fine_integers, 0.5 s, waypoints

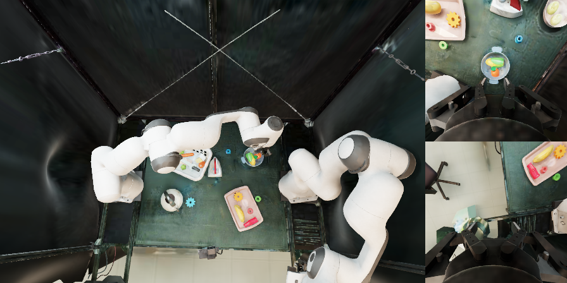R -421 -372 221, 0 0 -100, 98 -20 0, 85. L 182 -273 156, 0 1 -100, 91 42 1, 43. Camera -232 -28 1377, 35 1 -94, 0 -100 -1
-42072,-37212,22068,24261,19911,51,8495,18183,-27287,15566,-16909,-26473,-99,4284

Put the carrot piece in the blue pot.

-42065,-37214,22078,24256,19907,55,8495,18271,-27218,15468,-16910,-26451,-51,4270
